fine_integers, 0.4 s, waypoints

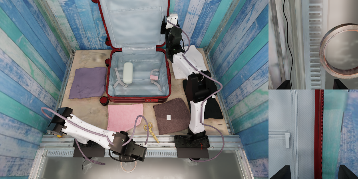R 633 -169 394, 97 1 22, -1 -100 8, 44. L -65 66 105, 3 -9 -100, -100 1 -3, 39. Camera -170 18 947, 50 2 -87, 0 -100 -2
63309,-16905,39439,19192,883,24133,4427,-6541,6622,10474,21805,-22061,1325,3921

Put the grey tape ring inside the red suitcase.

63309,-16906,39439,19263,827,24022,4402,-7474,6989,9925,21995,-21904,863,3823
